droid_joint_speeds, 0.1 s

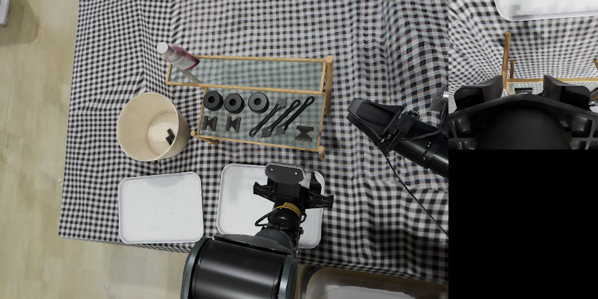R joints 39 149 -87 -25 -57 105, 442 165 360, 50 86 -5, 2 5 100, 49. L joints -5 131 -27 0 -44 1, 326 265 209, 59 -6 -81, 10 100 0, 59. Camera 296 211 931, 11 31 -95, 8 -95 -30

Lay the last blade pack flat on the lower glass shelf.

[0.00, 0.02, -0.03, 0.02, -0.01, 0.00, 0.42, 0.00, 0.00, 0.00, 0.00, 0.00, 0.00, 0.32]
